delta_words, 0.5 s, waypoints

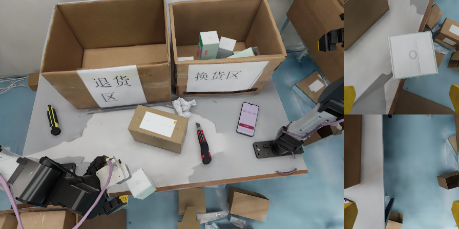R 574 566 546, -4 88 46, 100 -1 10, 94. L -176 634 86, 47 85 23, 46 -2 -89, 94. Camera 865, -2 90 44, 100 2 0

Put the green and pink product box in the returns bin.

R right 0 L right 12 down 24 near 19 tipaway 4 ccw 6 tipright 1
